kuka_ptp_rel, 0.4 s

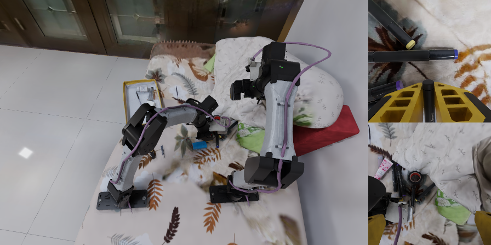R joints -12 78 98 -82 -6 -10, 283 -275 317, 48 -1 -88, -1 -100 0, 94. L joints -50 122 88 -38 19 42, 261 -161 43, -6 -42 -90, -100 8 3, 10. Camera -179 -8 868, 54 -3 -84, -5 -100 0

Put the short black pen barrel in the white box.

L: PTP_REL {A1 14.06, A2 -3.53, A3 -1.69, A4 -3.63, A5 2.80, A6 11.28}
L: GRIP(4.4)
